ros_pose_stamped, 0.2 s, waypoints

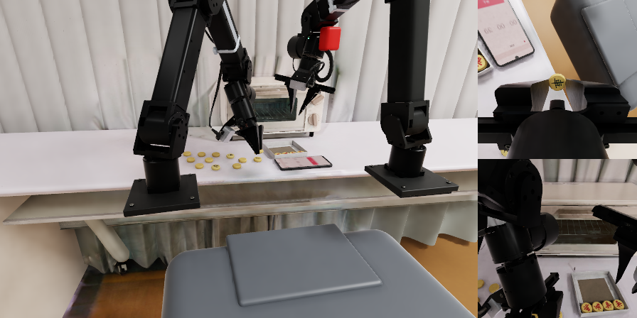R 285 -106 160, -10 26 -96, -53 -83 -17, 22. L 231 14 67, -47 -28 -84, -84 45 32, 25. Camera -470 174 352, 91 -14 -40, -15 -99 0
right_pose: {position: {x: 0.2852, y: -0.1064, z: 0.1600}, orientation: {x: -0.952, y: 0.270, z: 0.086, w: 0.113}}
right_gripper: {position: 0.0224}
left_pose: {position: {x: 0.2307, y: 0.0139, z: 0.0667}, orientation: {x: 0.526, y: -0.800, z: -0.011, w: 0.286}}
left_gripper: {position: 0.0247}

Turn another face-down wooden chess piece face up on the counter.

right_pose: {position: {x: 0.2820, y: -0.1116, z: 0.1600}, orientation: {x: -0.955, y: 0.259, z: 0.090, w: 0.114}}
right_gripper: {position: 0.0232}
left_pose: {position: {x: 0.2501, y: 0.0142, z: 0.0387}, orientation: {x: 0.624, y: -0.775, z: 0.025, w: 0.091}}
left_gripper: {position: 0.0142}
